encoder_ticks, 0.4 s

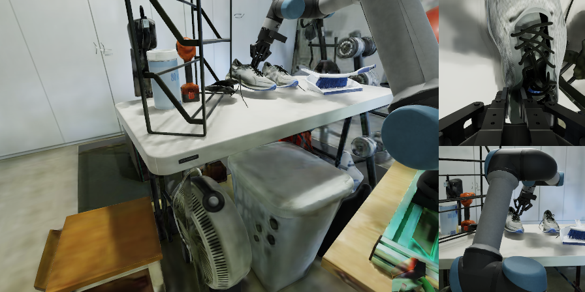R joints -211 -50 59 -105 -69 157, 788 -212 131, 28 26 -93, 8 95 29, 12. Camera 56 653 253, 68 -58 -44, -66 -75 -3
-352,1478,2719,850,1267,3839,12

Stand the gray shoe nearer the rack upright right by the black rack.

-357,1296,2964,763,1178,3962,0
